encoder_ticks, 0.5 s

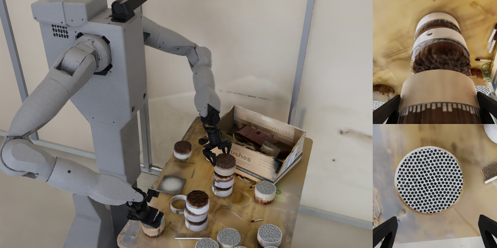R joints 17 -73 23 106 -5 -12 48, 340 -375 106, 4 38 -92, 100 -9 0, 89. L joints 50 39 -83 -102 -78 -41 50, 521 26 169, 33 -18 -93, 48 88 0, 81. Camera 898 -1445 1403, -29 77 -56, 94 35 0
2236,1220,2308,3249,1997,1909,2597,89,2617,2489,1099,883,1158,1583,2617,81

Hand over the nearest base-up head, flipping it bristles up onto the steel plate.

2210,1288,2346,3190,2048,1926,2594,90,2637,2484,1052,907,1150,1612,2592,70
